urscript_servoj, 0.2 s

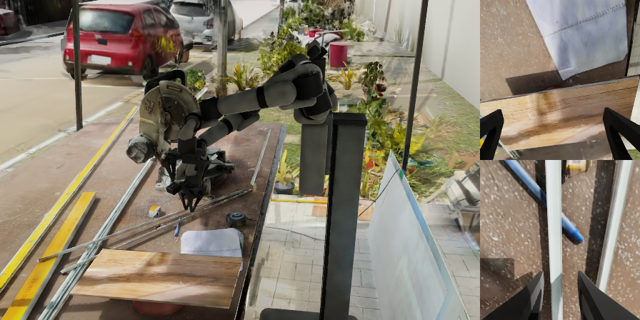R joints -46 -17 -65 -49 48 66 4, 437 147 44, 11 14 -98, 82 -57 1, 30. L joints -70 90 -67 -104 -5 -3 -74, 370 422 276, 2 9 -100, -99 15 -1, 89. Camera 12 1789 853, 13 -93 -34, -99 -14 0
servoj([-0.7989, -0.3026, -1.1359, -0.8536, 0.8360, 1.1434, 0.0688]) # right
rq_move(170) # right
servoj([-1.2201, 1.5667, -1.1638, -1.8237, -0.0847, -0.0444, -1.2898]) # left
rq_move(3) # left

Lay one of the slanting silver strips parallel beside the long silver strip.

servoj([-0.7901, -0.3314, -1.1472, -0.8114, 0.7969, 1.1260, 0.0279]) # right
rq_move(1) # left
